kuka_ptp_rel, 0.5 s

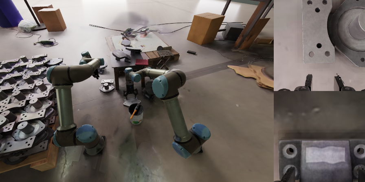R joints 122 -51 77 -100 -83 202, 448 101 50, -32 -5 -95, 17 -99 -1, 88. L joints 93 -49 69 -109 -100 273, 739 499 108, 0 -18 -98, -100 1 0, 33. Camera -340 57 954, 71 -1 -71, -2 -100 0

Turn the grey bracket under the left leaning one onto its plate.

R: PTP_REL {A1 0.00, A2 0.20, A3 0.43, A4 -0.60, A5 -0.04, A6 0.03}
L: PTP_REL {A1 -0.04, A2 -1.60, A3 -1.53, A4 3.24, A5 0.00, A6 -0.03}
L: GRIP(46.0)
